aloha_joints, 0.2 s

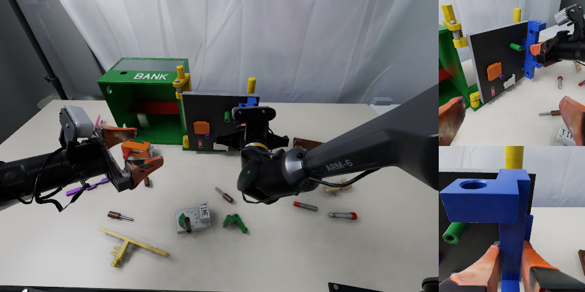R joints 50 109 -46 67 -56 -30, 391 -91 155, 96 -5 -26, -5 -100 -1, 20. L joints 10 78 -18 68 -57 -35, 277 145 195, 63 -73 -26, -76 -65 -2, 99. Camera -14 -12 481, 72 0 -70, 0 -100 0
[0.177, 1.367, -0.316, 1.184, -1.002, -0.616, 1.00, 0.872, 1.908, -0.802, 1.168, -0.973, -0.522, 0.20]

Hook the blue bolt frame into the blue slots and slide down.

[0.177, 1.367, -0.316, 1.184, -1.002, -0.616, 1.00, 0.860, 1.912, -0.812, 1.158, -0.967, -0.521, 0.00]
